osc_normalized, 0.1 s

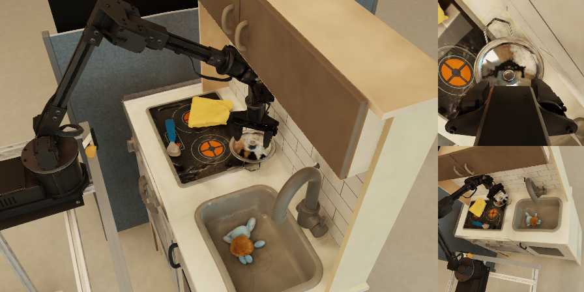R 394 -26 136, 2 1 -100, 76 -65 1, 55. Camera 92 -622 775, 25 66 -71, 93 -36 0

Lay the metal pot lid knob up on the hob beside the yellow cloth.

[0.011, 0.016, 0.000, 0.000, 0.000, 0.000, -0.99]
